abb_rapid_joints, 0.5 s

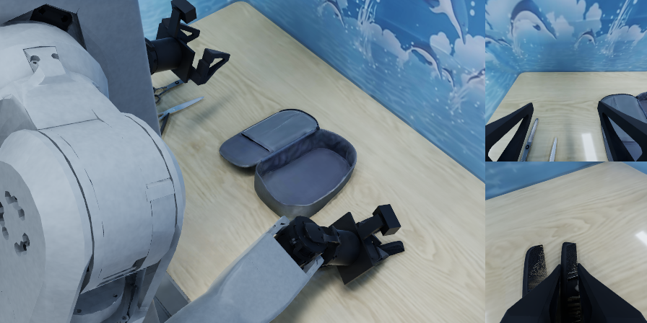R joints 24 -5 8 110 -26 -25 -35, 447 -230 13, 75 -26 -61, -38 -92 -9, 24. L joints -31 4 2 -127 4 26 -1, 447 240 166, 94 0 -34, -1 -100 -1, 89. Camera -72 -476 948, 39 47 -79, 77 -64 0
T_ROB_R: MoveAbsJ [24.3,-4.8,8.1,110.0,-25.6,-24.6,-34.5], vmax, fine, tool0;
T_ROB_R: g_MoveTo 24.2;
T_ROB_L: MoveAbsJ [-31.1,3.9,1.9,-126.8,3.7,25.9,-0.6], vmax, fine, tool0;
T_ROB_L: g_MoveTo 89.4;

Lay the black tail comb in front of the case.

T_ROB_R: MoveAbsJ [24.6,-4.5,7.7,114.5,-26.2,-28.9,-36.8], vmax, fine, tool0;
T_ROB_R: g_MoveTo 15.2;
T_ROB_L: MoveAbsJ [-31.2,3.9,1.8,-126.7,3.6,25.7,-0.7], vmax, fine, tool0;
T_ROB_L: g_MoveTo 89.3;
